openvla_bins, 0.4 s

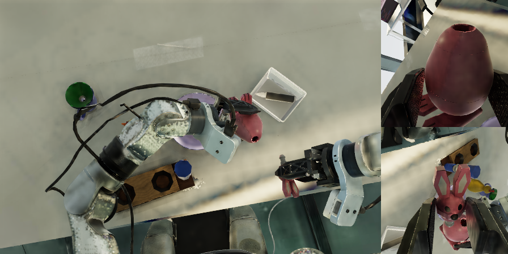R 163 77 598, -63 27 73, -78 -19 -60, 29. L 109 -4 670, 89 3 45, -30 79 53, 54. Camera 822, 0 -22 -98

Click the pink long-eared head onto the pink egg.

101 140 137 115 123 130 0 122 134 130 150 110 154 41
